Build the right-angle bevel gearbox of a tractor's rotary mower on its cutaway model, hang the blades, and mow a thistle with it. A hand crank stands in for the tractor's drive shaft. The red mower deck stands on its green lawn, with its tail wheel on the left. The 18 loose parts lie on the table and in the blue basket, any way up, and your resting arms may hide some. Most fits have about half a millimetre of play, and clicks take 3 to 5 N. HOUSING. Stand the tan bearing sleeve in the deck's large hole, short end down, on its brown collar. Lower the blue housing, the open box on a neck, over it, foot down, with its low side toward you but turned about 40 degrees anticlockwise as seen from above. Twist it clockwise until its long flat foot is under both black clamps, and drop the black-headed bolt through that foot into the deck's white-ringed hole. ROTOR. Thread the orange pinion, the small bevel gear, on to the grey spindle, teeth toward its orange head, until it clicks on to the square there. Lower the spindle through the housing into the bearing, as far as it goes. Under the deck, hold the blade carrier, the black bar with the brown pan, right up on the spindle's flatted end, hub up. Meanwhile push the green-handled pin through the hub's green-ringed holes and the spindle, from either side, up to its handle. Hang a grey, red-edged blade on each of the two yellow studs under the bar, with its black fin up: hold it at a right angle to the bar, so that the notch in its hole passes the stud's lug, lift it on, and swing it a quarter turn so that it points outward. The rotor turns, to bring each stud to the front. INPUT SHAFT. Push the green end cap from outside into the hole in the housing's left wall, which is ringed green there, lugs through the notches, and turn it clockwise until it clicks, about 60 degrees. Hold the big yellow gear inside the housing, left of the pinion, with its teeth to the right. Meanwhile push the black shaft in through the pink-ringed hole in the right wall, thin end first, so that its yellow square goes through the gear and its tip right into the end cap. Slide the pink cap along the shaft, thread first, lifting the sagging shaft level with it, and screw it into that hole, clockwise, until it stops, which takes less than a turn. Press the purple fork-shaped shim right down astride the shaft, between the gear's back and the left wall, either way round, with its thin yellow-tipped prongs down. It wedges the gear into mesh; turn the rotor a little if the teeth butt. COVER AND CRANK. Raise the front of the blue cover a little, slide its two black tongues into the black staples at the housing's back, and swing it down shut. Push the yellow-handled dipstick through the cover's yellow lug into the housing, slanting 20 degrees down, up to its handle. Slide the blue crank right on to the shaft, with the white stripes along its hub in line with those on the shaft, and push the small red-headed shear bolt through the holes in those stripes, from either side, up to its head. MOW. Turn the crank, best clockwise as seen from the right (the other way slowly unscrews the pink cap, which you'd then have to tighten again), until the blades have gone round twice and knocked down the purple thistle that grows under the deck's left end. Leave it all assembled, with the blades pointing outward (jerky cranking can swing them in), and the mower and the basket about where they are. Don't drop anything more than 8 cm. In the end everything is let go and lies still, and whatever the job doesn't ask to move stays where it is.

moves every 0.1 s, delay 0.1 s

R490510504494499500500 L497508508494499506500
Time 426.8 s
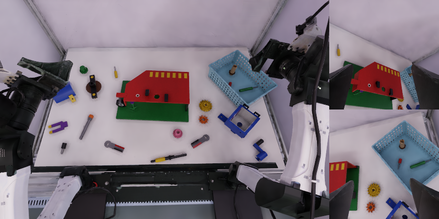C562 R584620360494538592598521497085 L425603335509500600576436493086

R480519508488498499500 L494516516489499511500
R470528510483496498500 L492523523484499516500
R467529509481496496500 L491524524483500518500
R478516503487498496500 L494516515488501516500
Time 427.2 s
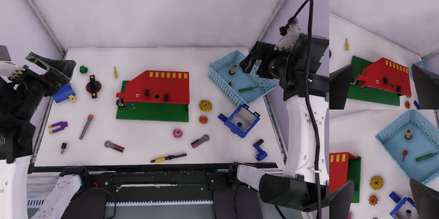C562 R576630362489553584598520501085 L423611343507516598581442504086

R481511500489499494500 L494516512488503516500
R481510499490498493500 L494513509488504518500
R479509499490497492500 L493514514487505519500
R479510499490497492500 L492522517484506520500
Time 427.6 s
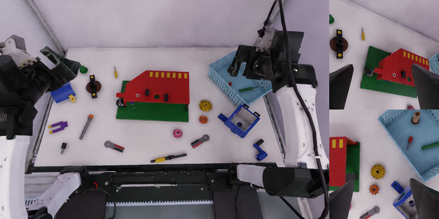C562 R568637362488564576599514504085 L421618348506533594589455510086

R491504499494500494500 L492528514482507520500
R498496499498501496500 L492526511483508520500
R503490500502502498500 L495515506489507515500
R502488501503501498500 L496511504490508513500
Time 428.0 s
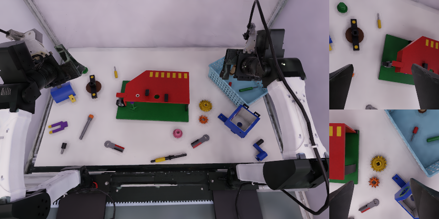C562 R565641361490571570599510504085 L418629354505552585595471513086

R502487502503501499500 L496508503492508512500
R501487502503501499500 L496506504492508511500
R500489502503501499500 L497506504494506509500
R500494501 L497505502494505508500
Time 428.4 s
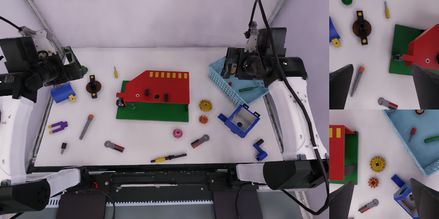C562 R566638362491569572600509503085 L417634355505561579598480509086

L498501501496505507500
L498499502497505507500
L499500503497505506500
L499500503496505506500
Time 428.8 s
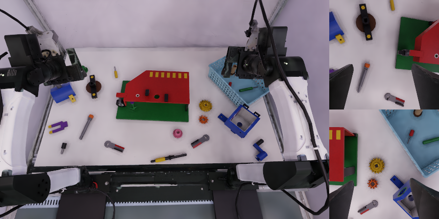C562 R566638362492569572600508503085 L415637356504566575599486507086

L499500503496505505500
L500497502498504504500
L501495500500503503500
L501492499501503502500
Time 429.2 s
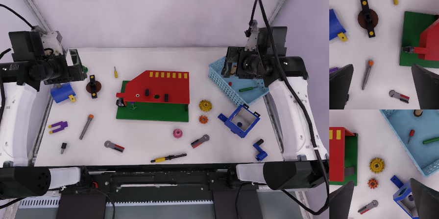C562 R566638362492569572600509503085 L415639356504570571599489505086

L501491500502502502500
L502491501502502502500
L502490501503502501500
L502491501503502501500
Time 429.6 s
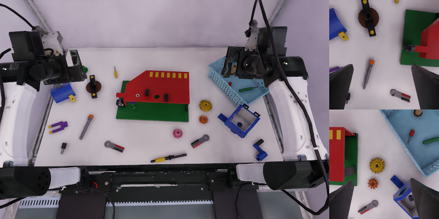C562 R566638362492569572600509503085 L415638356504570572599490504086

L501494501
L501497500
L501497500
L501498500
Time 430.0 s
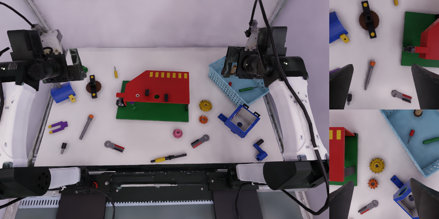C562 R566638362492569572600509503085 L415637357504569572600491503086

L501498500
L501498500
L501498500
L501498500
L501499500
L501499500
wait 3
R506503513501502500500
R513506526502505500500
R515507530503506500500
R518513539502507499460
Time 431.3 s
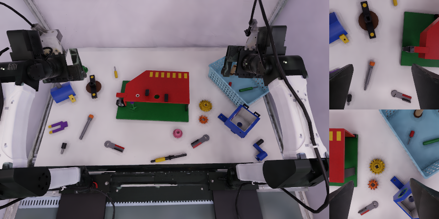C562 R566639365492569572600509502085 L415637356505569573599490503086

R520516542502507499460
R522518546503508499469
R519514537503507499500
R519516535503506498500
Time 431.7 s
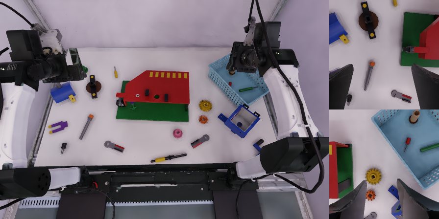C562 R570646376497570571600508496045 L415637356505568573599490503086

R519516536503506498500
R522520541503506497500
R520517533502506497500
R520521531501506497500
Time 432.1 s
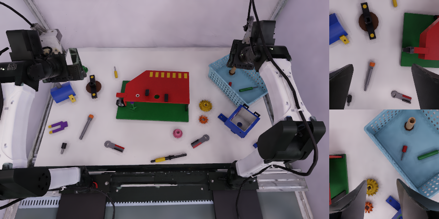C562 R574652384500571570599507493045 L415637357505568573599490503086

R521521531501506497500
R524524536502506497500
R521521529502505497500
R522525527501505497500
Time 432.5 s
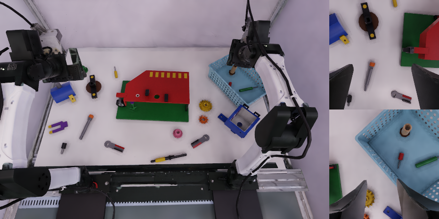C562 R577659392504572569599505489045 L415637357505568573599490503086

R523523528502506497500
R527527533503507497500
R525524528502506497500
R526527525502506497500
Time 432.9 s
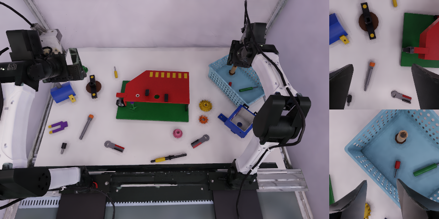C562 R582667399508573568599504485045 L415637357505568573599490503086

R526525526503506497500
R527524528504506497500
R524520523503506497500
R522520519502505497500
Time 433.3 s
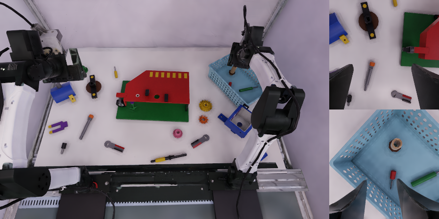C562 R586675404511573567598503481045 L415637357505568573599490503086

R520516516502505497500
R520514517503505497500
R519515515503504498500
R518514511502504498500
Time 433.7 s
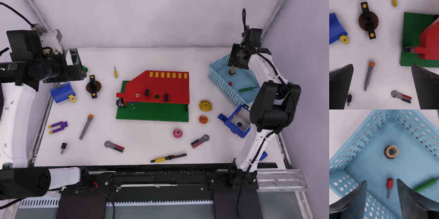C562 R589680408513573567598502479045 L415637357505568573599490503086

R517511510502504498500
R515510509502503498500
R514510509502503498500
R514511508501503498500
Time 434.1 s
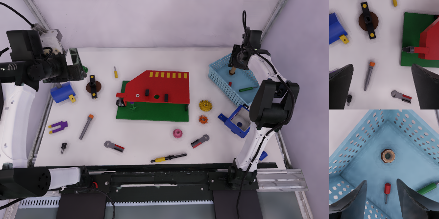C562 R591682409514572568597501478045 L415637357505568573599490503086

R515512508501504498500
R515511507501504498500
R514508506501503498500
R512505505501503498500
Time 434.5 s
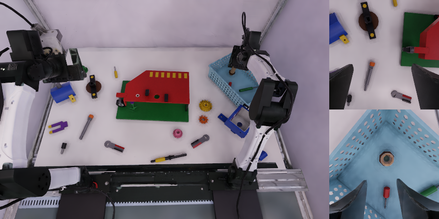C562 R592684410515573567597501477045 L415637357505568573599490503086

R511503505502502499500
R510503504502502499500
R510504504
R509505503
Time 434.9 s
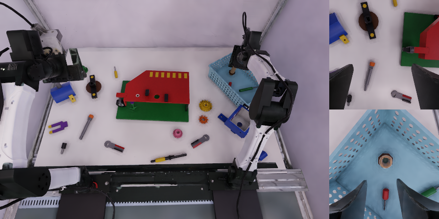C562 R593684411516571568597501476045 L415637357505568573599490503086

R506506501
R502504500
hold
hold
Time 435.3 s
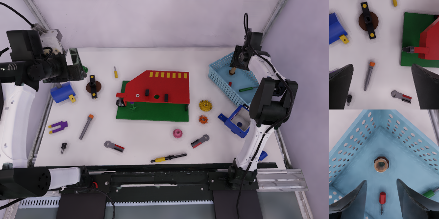C562 R595685412518571568597501474045 L415637357505568573599490503086

hold
R499501498
R499501498
R499501498
R500501498
R500501498
R500501498
R499501498
R499501498
R500501498
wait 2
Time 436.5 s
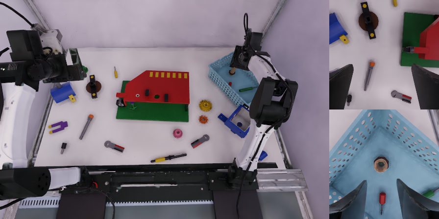C562 R595685412518571568597501474045 L415637357505568573599490503086

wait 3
R496506506500505500500
R493513511500508500500
R494514513500509500500
R496518515500507500500
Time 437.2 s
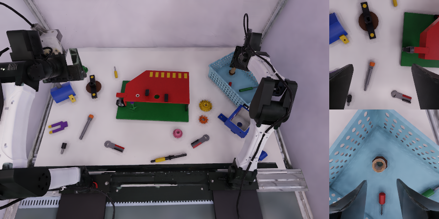C562 R595688412521572566595500469045 L415637357505568573599490503086

R500514516502506500500
R506508517503506499500
R507503518504505499500
R507501518504505499500
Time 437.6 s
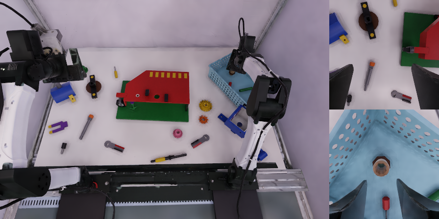C562 R595694413524573564594499465045 L415637357505568573599490503086

R506501515504504499500
R506502514503503499500
R506503514503502499500
R506504515503502500500
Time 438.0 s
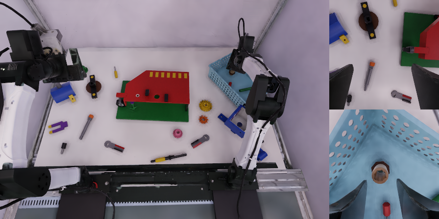C562 R596695414526573563593499463045 L415637357505568573599490503086

R505503513503502500500
R503500512503501500500
R503497511504501500500
R503496511504501499500
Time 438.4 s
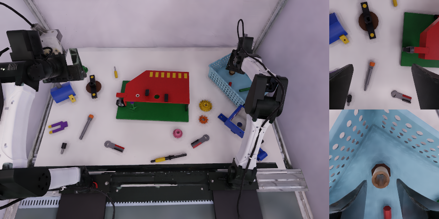C562 R596697415526573563593499463045 L415637357505568573599490503086

R502496511503501499500
R502497509
R502498508
R502500505
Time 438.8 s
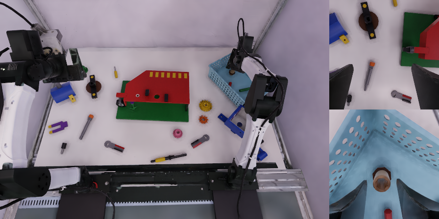C562 R596696417527571565593499463045 L415637357505568573599490503086

R501500503
hold
hold
hold
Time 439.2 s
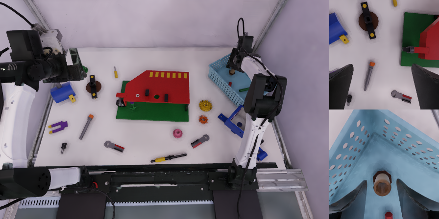C562 R596696418527571565593499462045 L415637357505568573599490503086

hold
hold
R500500499500500501460
R500500499500500501460
R499500499500500500467
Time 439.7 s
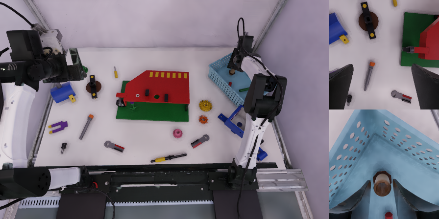C562 R596696418527571565592499462023 L415637357505568573599490503086

R499500499500500500477
R499500499500500500477
R500500499500500500477
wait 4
R497486498499499501490 L509505510502500502500
R494471496 L519511520504501504500
R493467496 L521513524504501505500
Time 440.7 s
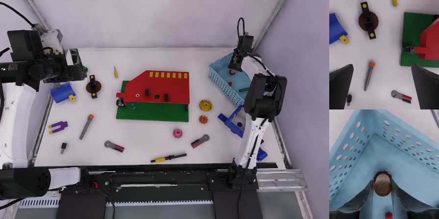C562 R596695418527572564592499462023 L417638357505568573600492501086

R486459491499496502490 L524512528507500506500
R478455486500494503490 L524509531509498507500
R470451480500492504490 L529507532511498509500
R471453485501492504490 L523502528510498507500
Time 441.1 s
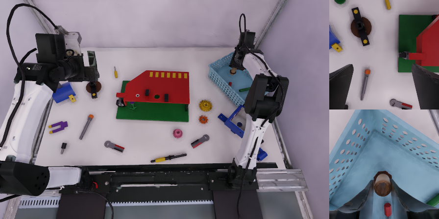C562 R594689415525574563593500463023 L428644364505567574600498495086

R471454483502492504490 L523501526511498507500
R473459479501492504490 L524501523512498507500
R473460475501492505490 L533502523513499509500
R477467478501493504490 L528500519511499507500
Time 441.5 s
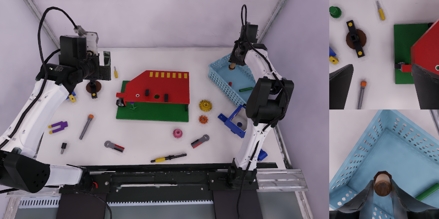C562 R589677412520572567595503468023 L438647369502561579599507492086

R475466476502493504490 L527500517511498506500
R475468474502492504490 L526499514512497506500
R472469469501492504490 L534499512514498507500
R476474474500493504490 L529499510511499505500
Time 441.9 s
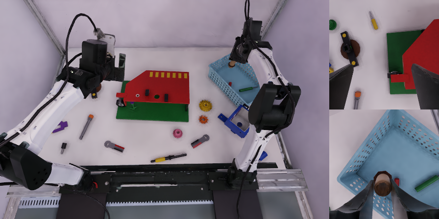C562 R584668407515570570596507472023 L449649372501555584598514490086

R473472474501492504490 L529501508511498504500
R471475471500491504490 L527500506512496503500
R467476466498489504490 L534501503514496503500
R470480470498490504490 L531501502511498502500
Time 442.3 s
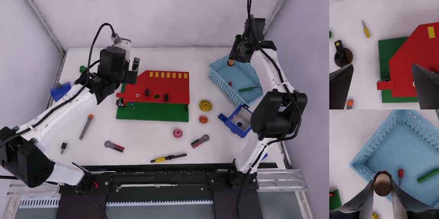C562 R579660401510569572597510478023 L460651372501548588597520488086

R468477471499489503490 L529500499512497501500
R466480470498488502490 L527498498512495500500
R462481467497486502490 L532499493514495500500
R467485471497487501490 L529500494511497499500
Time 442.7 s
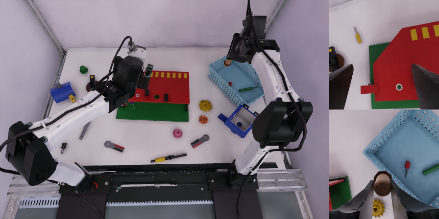C562 R571652395503568573598512485023 L471653370502541591596523488086

R466483473498486500490 L527502491511496498500
R465483475498485498490 L524500489511495497500
R459482475497483497490 L529500484512495497500
R465482479498484497490 L526500485510496497500
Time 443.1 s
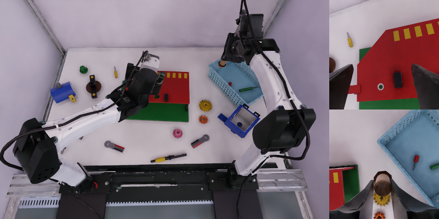C562 R562649389496569572599511495023 L482655365503533594596525488086

R465476483500484496490 L524502483510496497500
R466473486501484495490 L520502481510495496500
R461471487501482493490 L523503476511495495500
R466477489501484494490 L520502479509495495500
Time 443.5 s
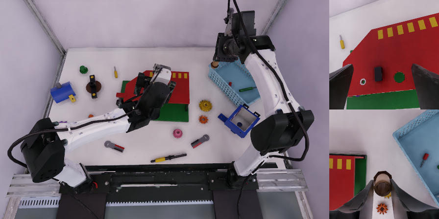C562 R552642386488568572599509509023 L491658358505526596596525488086

R466486492499485493490 L518502477509495494500
R468497494497485491490 L514502476509494494500
R462499495497484490490 L516504469509495494500
R468499495497486491490 L514504474508496495500
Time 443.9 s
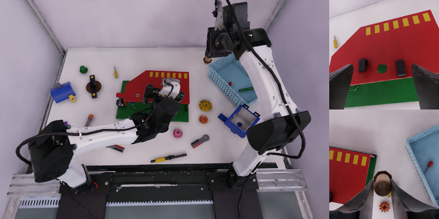C562 R541636385481568571597503522023 L499660349507519598597524489086

R467499492498485491490 L512504472507495494500
R466499492499485491490 L508504471507494493500
R459500491499483490490 L509506465508494492500
R466502492499486492490 L506505473506495494500
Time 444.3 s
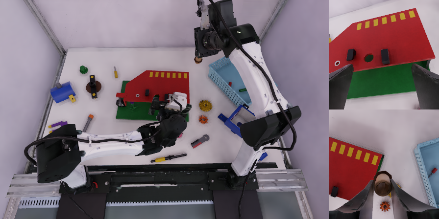C562 R530635384476568569594497535023 L505661339508512599597520489086

R466505490499486493490 L502505476505495494500
R467509488498487494490 L498503480504495494500
R460509486499485494490 L498504476505495494500
R465508489499487495490 L500505479504496496500
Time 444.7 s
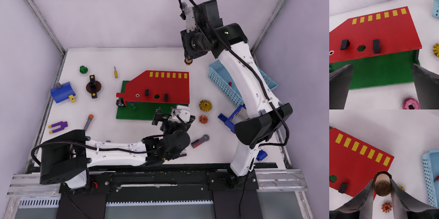C562 R519635381471569566589494546023 L507663332508508599598517490086

R465512487499487496490 L500505481503496496500
R467514487499488498490 L497504486502495497500
R461517484499487499490 L495505485502496497500
R466517486499489499490 L496505488502496498500
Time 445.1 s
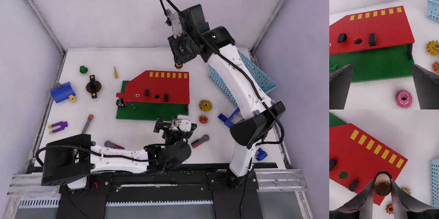C562 R510639377466571562583492555023 L509664326508505600599513491086

R467520483498489501490 L495505493501497499500
R469521483499490503490 L495504498501496500500
R466526480498489504490 L495503500501497501500
R471514481500491505490 L495503500501497501500
